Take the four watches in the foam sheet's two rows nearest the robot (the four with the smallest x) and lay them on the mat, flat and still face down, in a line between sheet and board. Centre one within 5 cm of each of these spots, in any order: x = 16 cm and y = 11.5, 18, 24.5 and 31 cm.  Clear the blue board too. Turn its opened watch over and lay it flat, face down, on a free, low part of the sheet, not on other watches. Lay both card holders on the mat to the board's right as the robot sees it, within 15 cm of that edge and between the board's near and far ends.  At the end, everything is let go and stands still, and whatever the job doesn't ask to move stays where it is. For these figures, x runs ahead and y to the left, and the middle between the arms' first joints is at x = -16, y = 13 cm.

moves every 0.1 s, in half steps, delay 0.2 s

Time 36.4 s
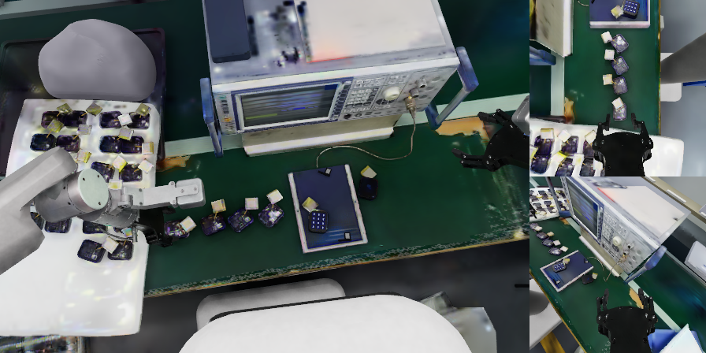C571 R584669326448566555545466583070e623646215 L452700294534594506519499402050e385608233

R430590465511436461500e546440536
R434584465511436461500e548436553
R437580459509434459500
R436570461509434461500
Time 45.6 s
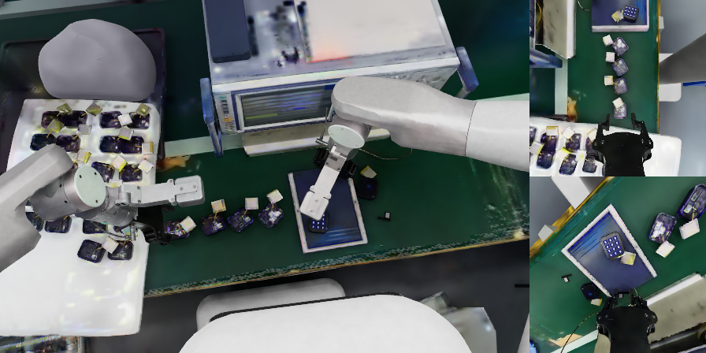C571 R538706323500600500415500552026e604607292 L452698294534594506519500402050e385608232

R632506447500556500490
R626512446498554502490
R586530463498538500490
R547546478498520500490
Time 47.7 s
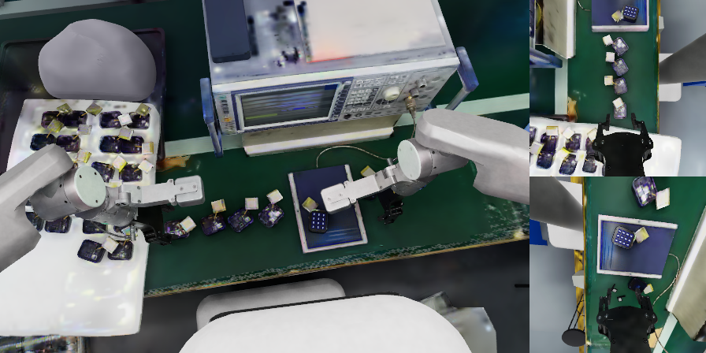C571 R550702306492600500480498598058e623610276 L452698294534594506519500402050e385608232

R396502460494540513500e457550535
R428518464492526511500
R460520485499516504500e472504527
R482512496e484500514
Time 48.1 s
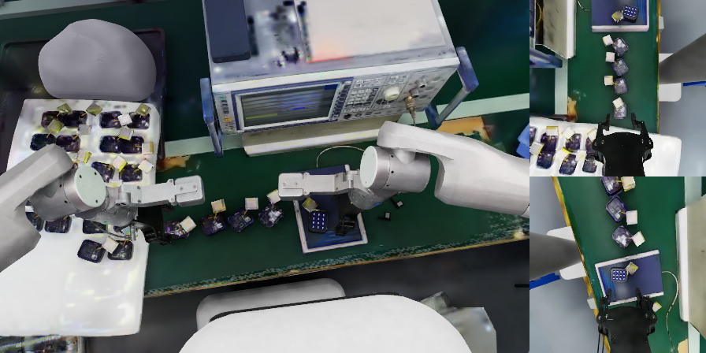C571 R531702300483598501508500600058e617618281 L452698294534594506519500402050e385608232

R494502499
hold
hold
hold
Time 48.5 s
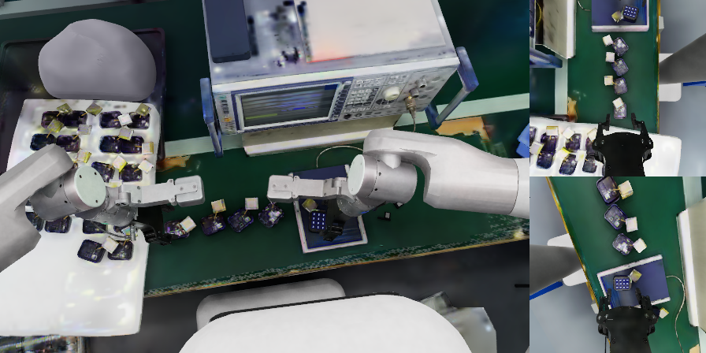C571 R529704299482598502510500599058e615619283 L452698294534594506519500402050e385608232

R500510500
R500520500
R503530496
R503534494e491494511
R503528494e490486513
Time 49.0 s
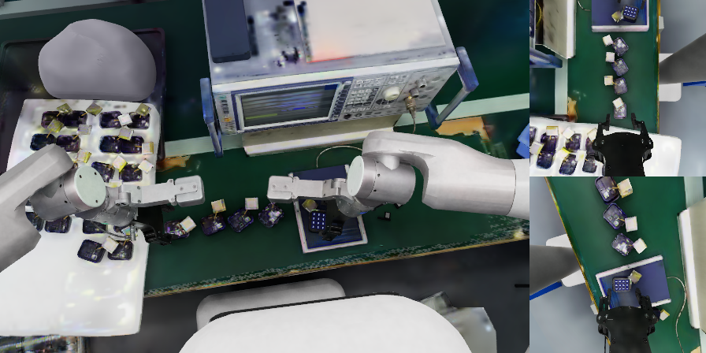C571 R529707300482598503510499599058e614619283 L452698294534594506519500402050e385608232

R504518503
R499508504500500498479
R500504500500500498479
R500500498500500500485e495484507
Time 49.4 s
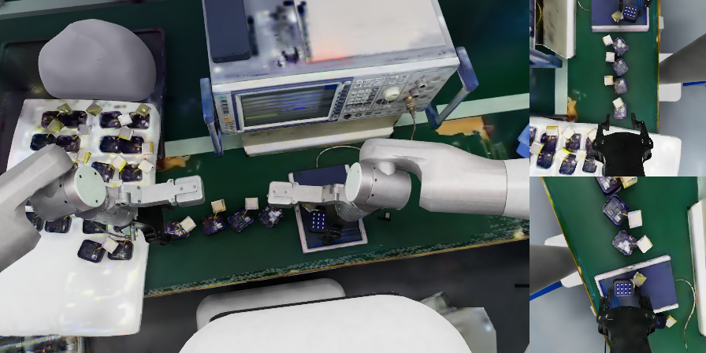C571 R529711299483598502510500599052e613618285 L452698294534594506519500402050e385608232

R500500498500500500490e497484506
R500500500500500500490
R500500500500500500490
hold
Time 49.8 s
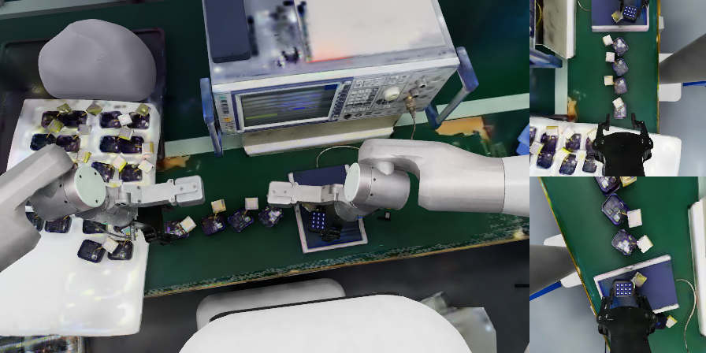C571 R529711299483599502511499599048e612617286 L452698294534594506519500402050e385608232

hold
hold
hold
hold
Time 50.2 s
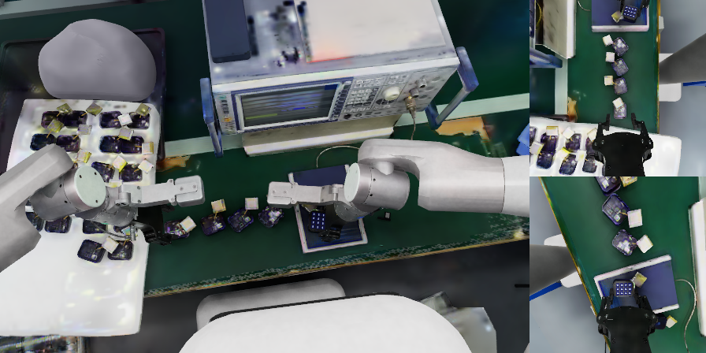C571 R529711299483598502511500599048e612617286 L452698294534594506519500402050e385608232

hold
R500482500 L504494501497498496506
R500466500 L508490503495496491506
R485434504508496515490 L513478508491492479500
R469412506514490530490e547452464 L521470507484488466500
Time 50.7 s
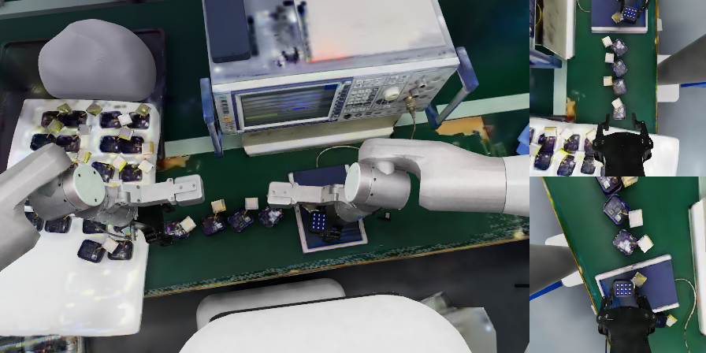C571 R529708298483599502511500599048e614614284 L453697294537593505520497402055e385608232

R459422507518488545490e557460447 L521466511481482459500
R457442508524486551490 L523464511479480457500
R462458501522486551490 L523462511479480457500
R460462499520486551490 L523462509479482457500
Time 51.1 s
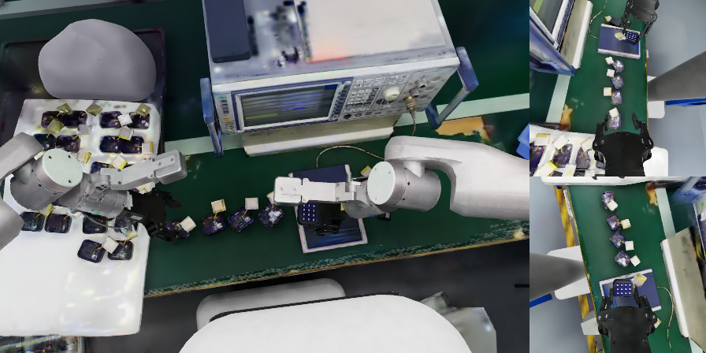C571 R520693300454588512503488599048e622609277 L459690295562579499526477406055e384609231

R460466497520486551490 L525464509479482457500
R460468497520488549490 L525466509477482457500
R462470501520488549490 L525466507477482457500
R460470501520486551490 L527466508479482457500
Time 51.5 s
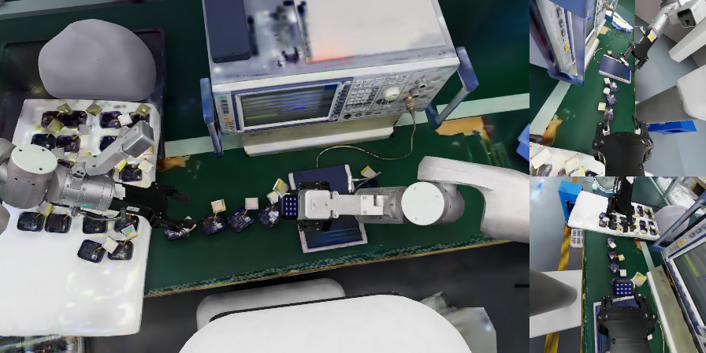C571 R509683300422561518499471596048e628610268 L465681297584554498527454415055e384612231

R460472501520486551490e489544509 L527464508479482457500
R454472496520484549490e477556521 L528464506478484455500
R452472498518484551490 L528466506478484455500
R450470497520484551490 L529468506477484457500
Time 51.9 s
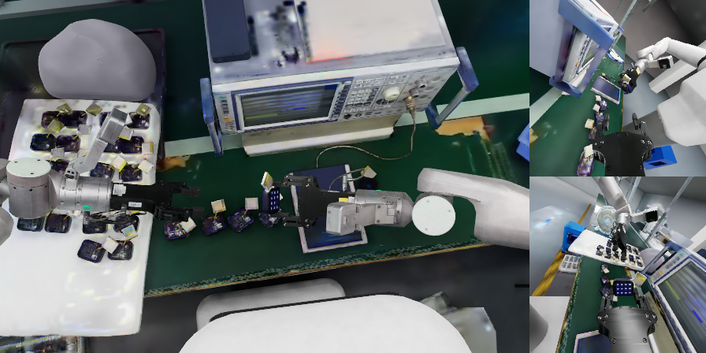C571 R500674301404524515503455589047e626617269 L471671299597524504519434427055e385616232

R452472500520486549490 L528470504479484459500
R452472498518486547490 L526472503481486463500
R464482499512488534490 L518480498487492474500
R474490499507492521490 L514488498492496483500
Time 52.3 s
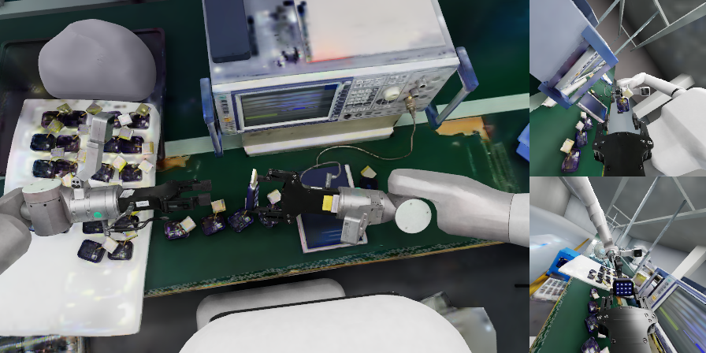C571 R491666301401486505512444582047e618628275 L476664301599495515505421439055e386620232

R488496500505498509490e486526498 L508494499497498492500
R494500501e497516494 L506498499e501510494
L502498498e499508494
hold
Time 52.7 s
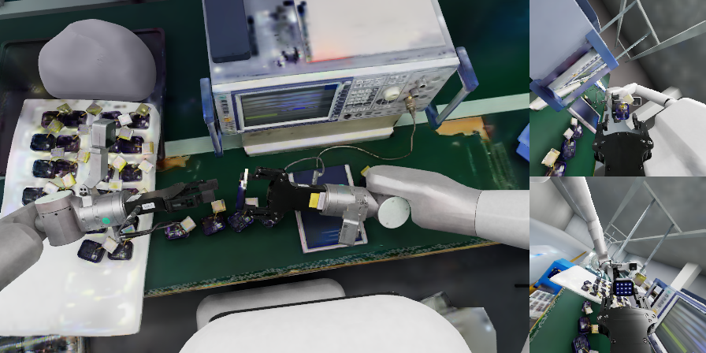C571 R488665301403477501514443581047e612635278 L477662301598489517500419442055e386622232

hold
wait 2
L515502496
L529502492
L548500488
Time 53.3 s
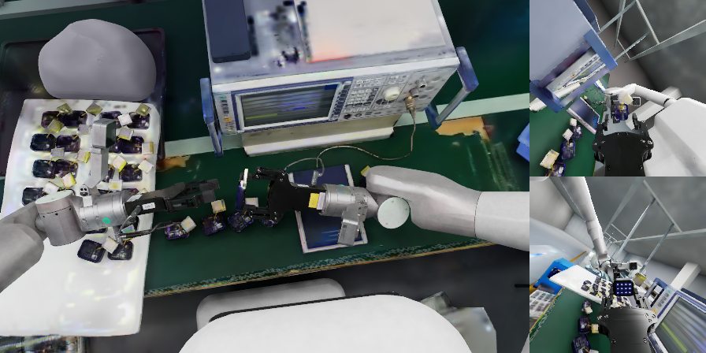C571 R488665301403477501514443581047e612636277 L478662300598489517501419442055e386623232

L556500489
L544500490
L527500493
L512500498500500500473
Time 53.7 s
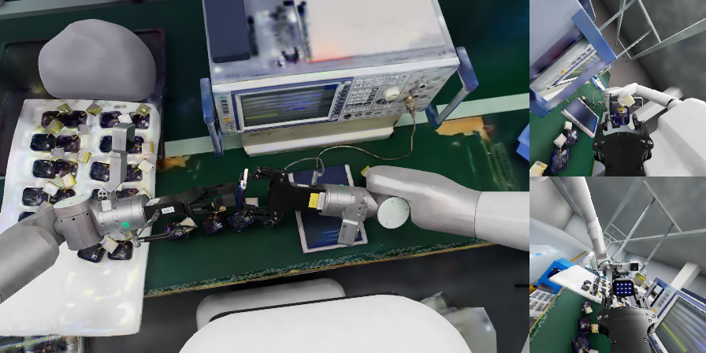C571 R488665301403477501514443581047e612636277 L487663299598489517501419442055e387624233

L506500499500500500473
L502500500500500500481
L502500500500500498490
L502500500500500498490
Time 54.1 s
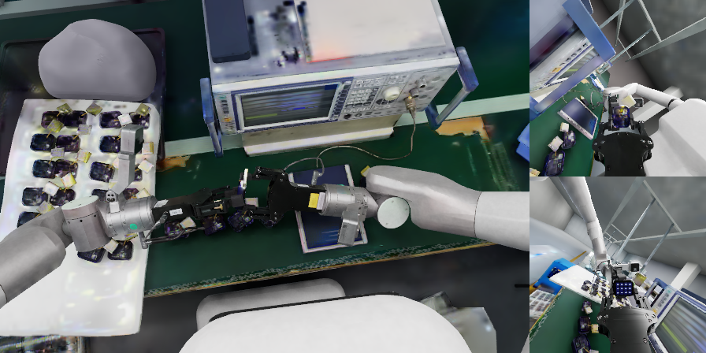C571 R488665301403477501514443581047e612636277 L489663298598489517501419442039e387625234

L502500500500500500490
hold
hold
R500498498500500500517
R500498498500500500517
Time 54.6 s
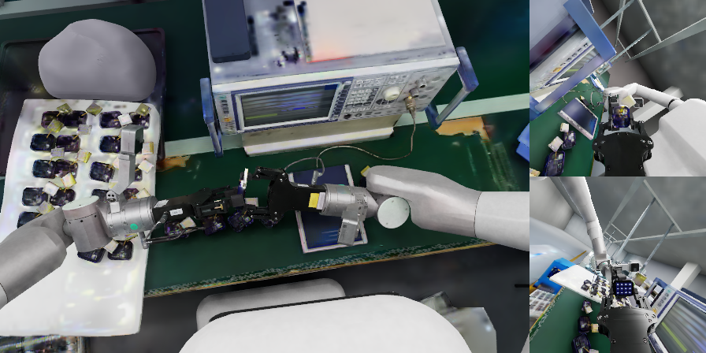C571 R488665301403478501514443581047e612636277 L489663299598489517501419442039e387625234

R512502498500500502513 L484498502
R524506501 L465496504
R548514504 L429512505503502510490
R564516502 L405528504508504519490
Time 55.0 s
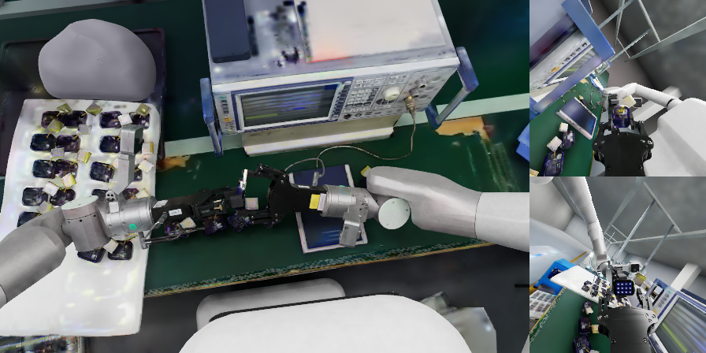C571 R490666300403477501514443581063e614635276 L486662298598488516500419442039e387624233

R574520504 L404554497515506536490
R576522504 L413574485520512549490
R574522504 L418570477521514553490
R574520504e529496463 L417566475521512553490
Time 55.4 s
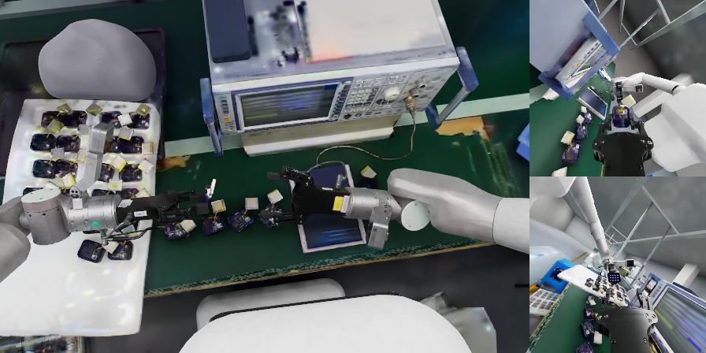C571 R503668300403476500514443581063e618633272 L469673295599511508514426434039e385620228

R556516505e522498469 L417556469522512551490
R542516503 L418552463522514551490
R520508499 L419544457522514551490
R510502503 L418538451522514551490
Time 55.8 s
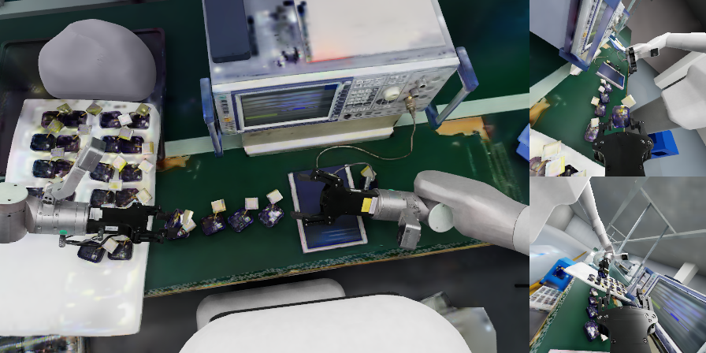C571 R513671300403477501514443581063e622632267 L453687288588548502531447421039e383614220

L418532445522514551490
L419526441522514551490
L417516437522514551490
L416512433522514551490
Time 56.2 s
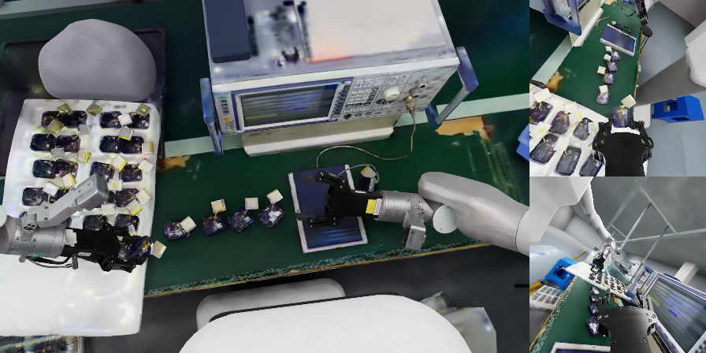C571 R514672300403477501514443581063e623632267 L435696277563578503536474411039e383610205

L427528438519510543490
L439548444515508536490
L469558460506506519490
L495554477
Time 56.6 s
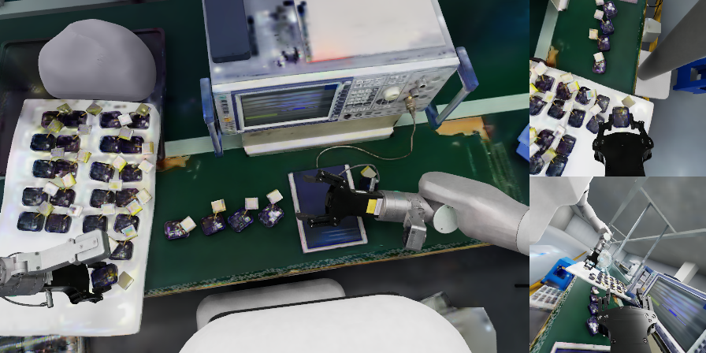C571 R515672301403477501515443581063e623632267 L419702266534593511532500405039e385607190

L499542492
L497528494
L499514496500500502514
L498508498500500502514
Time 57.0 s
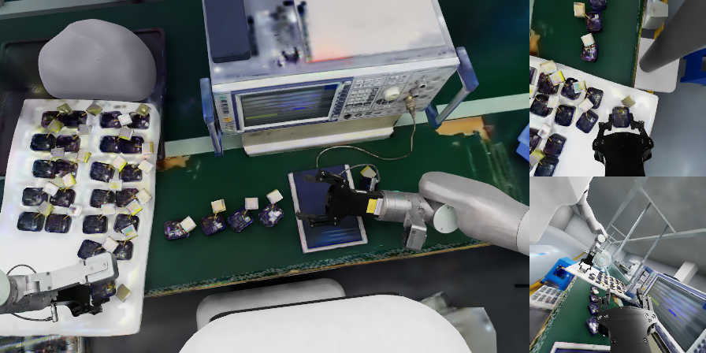C571 R515672301403477501515443581063e623632267 L418710263533594511532500405039e386607189

L501504496500500500511
L499502496
L499502496
hold
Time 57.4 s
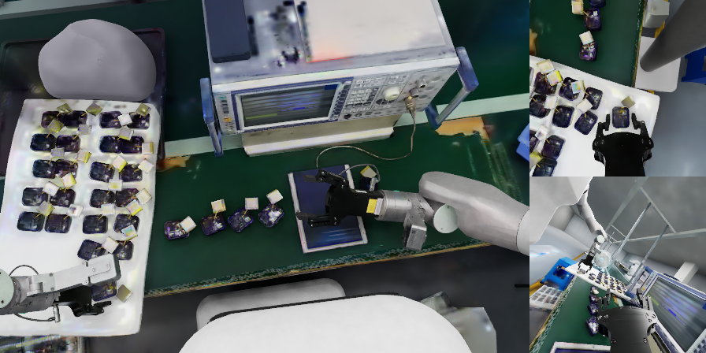C571 R515671301403477501515443581063e623632267 L418711263532594511531501405052e386607189

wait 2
L498484500
L498468500
L499436506
L499412506
L499424510
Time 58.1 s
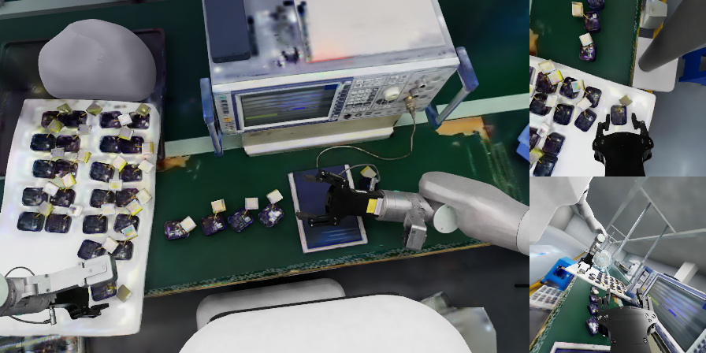C571 R515671301403477501515443581063e623632267 L418705262533594509531499405052e387606186

L499446510
L499474504
L499490504
L502496502
